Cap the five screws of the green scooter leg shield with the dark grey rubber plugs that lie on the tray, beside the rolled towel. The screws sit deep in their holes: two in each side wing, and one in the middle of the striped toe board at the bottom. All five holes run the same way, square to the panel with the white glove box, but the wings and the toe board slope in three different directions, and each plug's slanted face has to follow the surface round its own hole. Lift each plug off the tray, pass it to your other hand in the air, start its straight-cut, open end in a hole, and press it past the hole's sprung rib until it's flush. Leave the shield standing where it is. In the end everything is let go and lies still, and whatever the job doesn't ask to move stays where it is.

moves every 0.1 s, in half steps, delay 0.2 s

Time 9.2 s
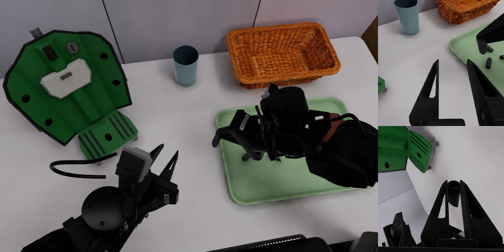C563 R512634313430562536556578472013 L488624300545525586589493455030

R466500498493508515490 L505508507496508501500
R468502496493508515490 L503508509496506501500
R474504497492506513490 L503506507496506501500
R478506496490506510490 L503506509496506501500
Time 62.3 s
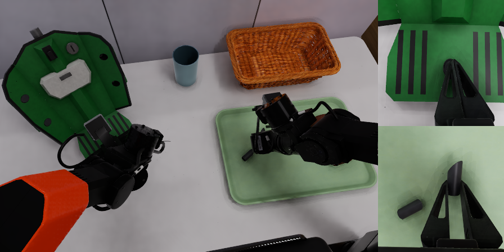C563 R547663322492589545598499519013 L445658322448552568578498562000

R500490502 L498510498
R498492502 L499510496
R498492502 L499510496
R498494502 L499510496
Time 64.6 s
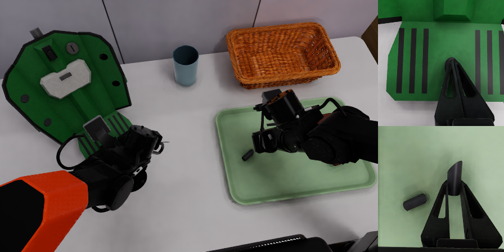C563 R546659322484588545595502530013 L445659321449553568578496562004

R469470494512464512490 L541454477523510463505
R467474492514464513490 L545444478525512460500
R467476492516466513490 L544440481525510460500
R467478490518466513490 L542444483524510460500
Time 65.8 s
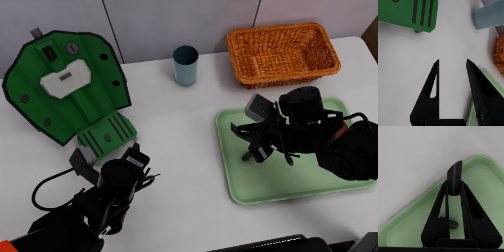C563 R526644319431560540549498587013 L468644308505553585556428541029

R458490486526472513490 L545448486508510457500
R460494485524472512490 L541450487506508456500
R458492486526472513490 L541452487504508456500
R460494487526474515490 L536456490501506458500
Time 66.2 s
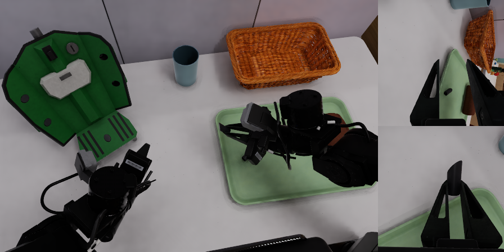C563 R518639317418544536532484593013 L476638305525547585536414537029

R458496486526476515490 L534458492498504457500
R460498487528478513490 L527464495495500459500
R462498487530478512490 L525466496493496458500
R466500488531480510490 L523470498491496460500
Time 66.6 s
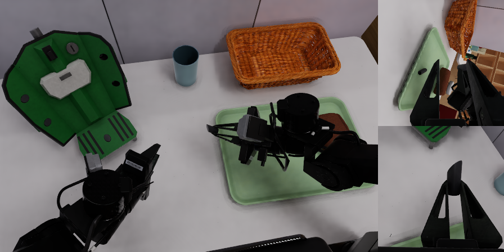C563 R511635316408528529519467592013 L483633303541541582512409540029

R467502490533482510490 L523472498491496462500
R472504489533484506490 L518474499489494461500
R475506491534486502490 L518478499489494461500
R477506492536488502490 L516480501486492463500
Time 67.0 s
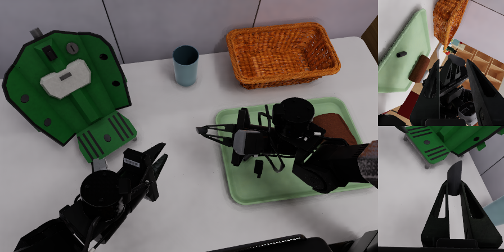C563 R505632314404514523513449585013 L486630303548537580490412547029

R481504493536490502490 L516484503484492465500
R483508491535492498490 L513482504484492465500
R483506491537492498490 L513482504486492463500
R483502491538492501490 L513480506486490463500
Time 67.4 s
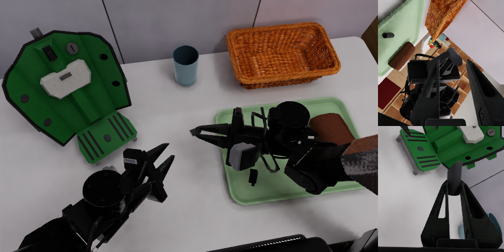C563 R501631314402506518508425566013 L489629302553535577464427558029

R485504493536494500490 L511486508484490465500
R485506493536494500490 L510490510492496478500
R485504493536494500490 L512490512501498492500
R489508494520496500490 L506488509
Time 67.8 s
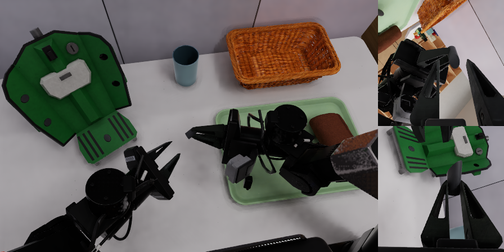C563 R499629313401500515507410542013 L492628303556532576446445564029

R493510493 L503486507
R495510493 L501482504505498495500
R495508493 L501482504505498495500
R495506495 L501482504
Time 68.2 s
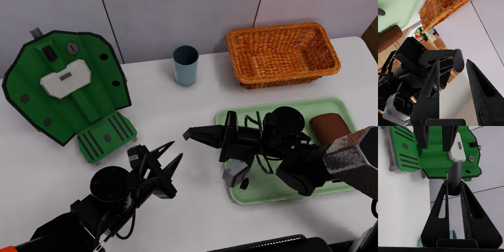C563 R498629313401498514507405531013 L492629304557533575446446564029

R497506495 L502482502
R498504498 L500486502
R498504498 L500490500
L500494500
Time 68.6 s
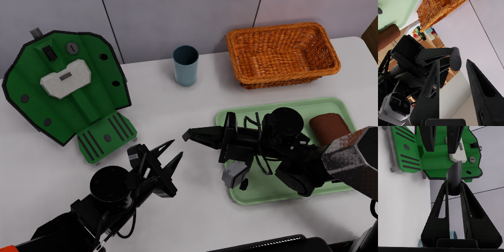C563 R498630313401498513506405531013 L492628305556532576445446563029

L500496500
hold
hold
L505500505
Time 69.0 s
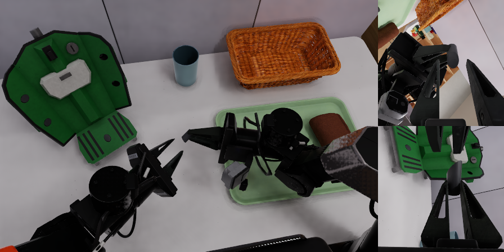C563 R497630313401498513506405531013 L493628305557531577444446563029

L510502510500498498500
L512504514
L514512513500498500500
L512512512
L512514512
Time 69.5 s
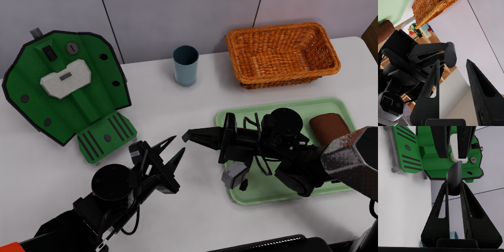C563 R498630313401498513506405531013 L494627306556528578442446561029

L508512512
L508510510
L505508507498500502495
L503506505500500502495
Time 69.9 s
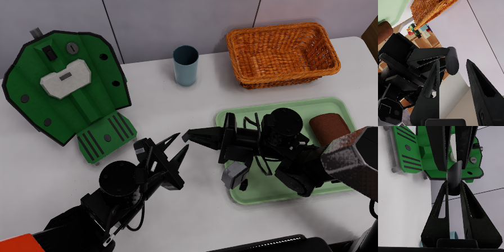C563 R498630313401498513506405531013 L496628308556528578442446561029

L501506504500500502479
L502508502498500502482
L500508502498500502491
L500506502500500502495
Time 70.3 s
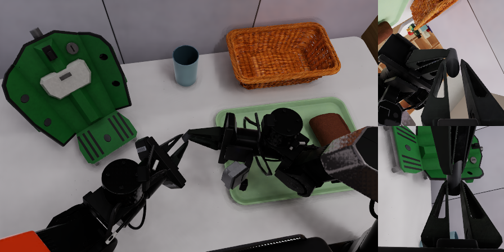C563 R498630313401498513506405531013 L496628309556528578442446561015

L500504502500500502495
L500506502498500500495
L500504502
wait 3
R500498498500500500521
R500498498500500500521
R508504512499500496516 L492496488500498502490
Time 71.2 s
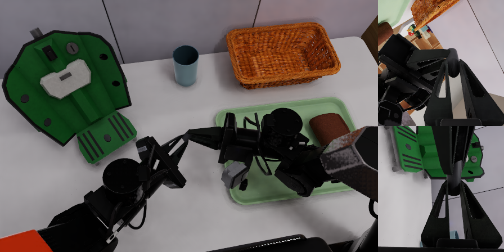C563 R498631313401498513506405531014 L496628309556529578442446561013

R518508526499502494500 L484488477
R529512534493504481500 L472480477501492508490
R533512530492504468500 L465476481501486516490
R539502521492504464500 L460476499500480520490
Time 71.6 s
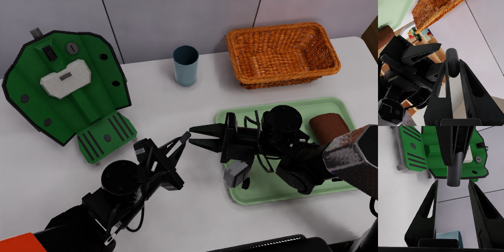C563 R499633314401504511500406533032 L494629308553532579442446561013

R542494516494504466500 L459470515501476518490
R543498510494504464500 L459476525498474520490
R543504508493506462500 L460480531496474522490
R542506505493506462500 L463486536496474522490
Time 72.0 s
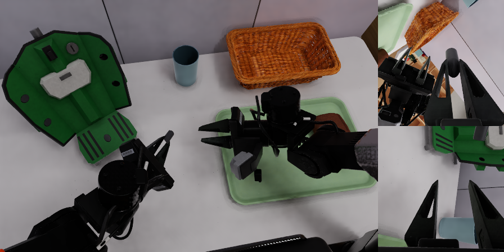C563 R505638316404527510479410539032 L487628309538539584442439554013

R542508503493506462500 L462490540494472523490
R542512503493506462500 L464498540491474525490
R540514501493506462500 L466496543492474523490
R538518501493506460500 L466498543492474523490
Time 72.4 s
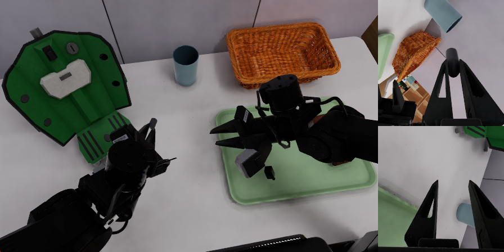C563 R513641315417556509453424545032 L478626316512547587443431545013

R537522498493504460500 L468502543492474523490
R535526496491504460500 L468504545490474523490
R536528494491504458500 L468506545490474525490
R534530494491504458500 L470508541490476523490
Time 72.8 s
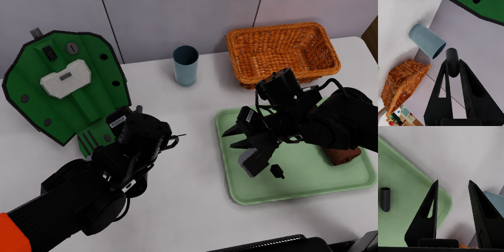C563 R522644315435576508437441549032 L471625324488552584447425539013

R532530492491504458500 L475510538490480523490
R530534493491506458500 L478510533490486521490
R528534493491506460500 L481508529491488519490
R523534494490510464500 L484508522491490519490
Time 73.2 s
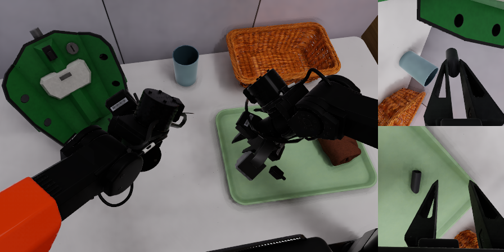C563 R528648313456590506425460553032 L465626330469554578453420537013

R521534496490512468500 L486506520491494519490
R517530497493514472500 L489506516489496516490
R514528499494516475500 L489504514491496515490
R511522498494518479500 L492504513491498515490
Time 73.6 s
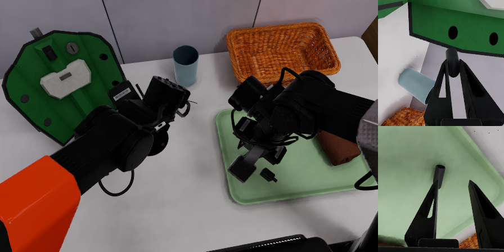C563 R533654311481598502422484561032 L462628335457554572461417540013

R508520499495518481500 L492506511491500515490
R504516501498510489500 L495502507494500509490
R502516500498510489500 L495502505494500509490
R506514503499516486500 L493500507494500511490
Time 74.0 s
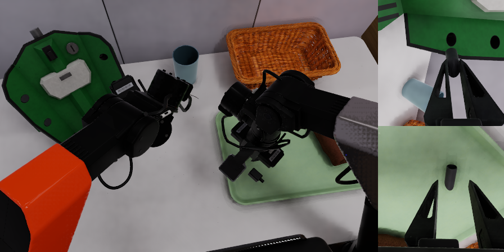C563 R535657310493600501428494569032 L460629337451554568468416544013

R504518503498510489500 L492502509497500508490
R502520502499504496500 L492506511
R504514503 L495502507
R504506501 L496498501
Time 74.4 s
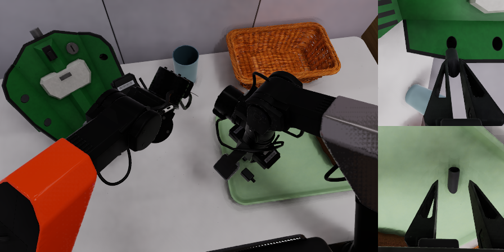C563 R535659310499600500433500574032 L459630339448554566473416547013

R504504503 L500496500
R504502503 L500496500
R504502503
R504502503
R504502503 L500496500
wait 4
L499502504
L496506509
L494506513500502500490
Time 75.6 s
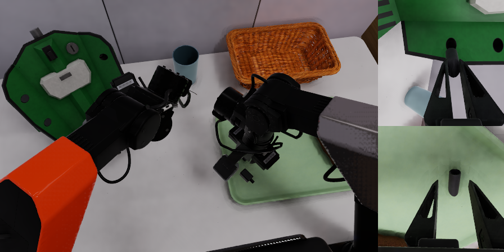C563 R535661310500600500433500575032 L458630340448554566473416547013

L493508515
L494510513500502500490
L494512513
L492514511
